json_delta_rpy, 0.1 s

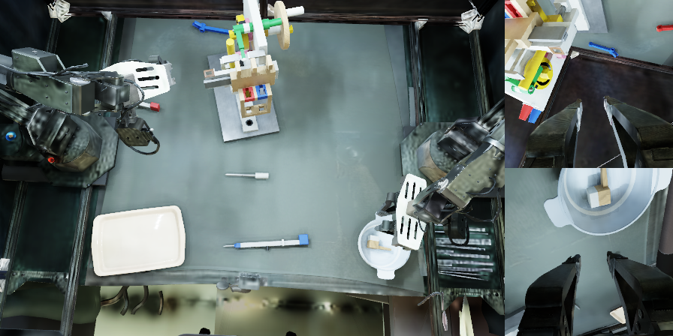R -175 -276 120, -9 24 -97, -95 26 15, 27. L 79 189 308, 60 -30 -74, 5 94 -34, 22. Camera -303 -5 972, 27 2 -96, 4 -100 -1

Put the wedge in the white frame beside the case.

{"right": {"position": {"x": -5.6, "y": -7.5, "z": -4.9}, "rotation": {"roll": -1.8, "pitch": -0.8, "yaw": 1.0}, "grip": 0.43}, "left": {"grip": 0.34}}
